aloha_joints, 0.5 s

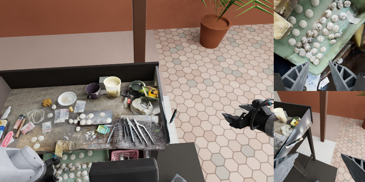R joints 12 35 -12 -119 67 34 31, 351 -404 200, 76 30 -58, 36 -93 -2, 82. L joints 116 34 -65 -133 -78 24 7, 228 320 -19, 17 -2 -99, -75 -65 -11, 37. Camera -37 -15 822, 64 -4 -77, -7 -100 -1
[2.026, 0.588, -1.141, -2.321, -1.355, 0.414, 0.125, 0.45, 0.217, 0.605, -0.207, -2.084, 1.162, 0.586, 0.550, 0.99]

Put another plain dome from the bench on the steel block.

[2.079, 0.719, -1.400, -1.853, -1.729, 0.690, -0.291, 0.46, 0.217, 0.605, -0.207, -2.084, 1.162, 0.586, 0.550, 0.99]
